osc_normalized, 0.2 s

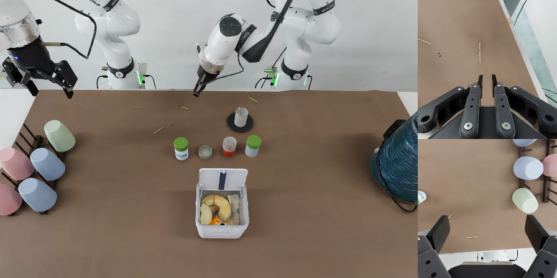R 541 -407 372, 1 0 -100, -9 -100 0, 88. L 246 -46 100, -16 -29 -94, -92 40 3, 18. Camera 1058 -30 889, -59 3 -81, 1 100 2

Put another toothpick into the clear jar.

[0.000, 0.000, 0.000, 0.000, 0.000, 0.000, -1.00, -0.066, -0.198, -0.092, 0.216, -0.098, 0.025, 0.59]
